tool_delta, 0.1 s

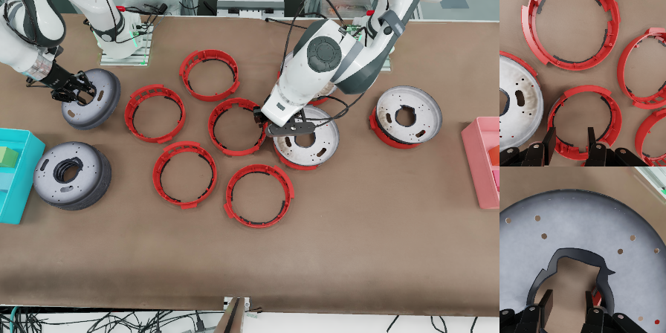R -572 928 579, 29 96 3, 84 -27 47, 39. L 56 796 411, -25 97 8, -96 -23 -16, 39. Camera 1056, 0 95 33, 100 0 0

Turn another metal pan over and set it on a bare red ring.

R430562477478482487540 L503536430460492505499
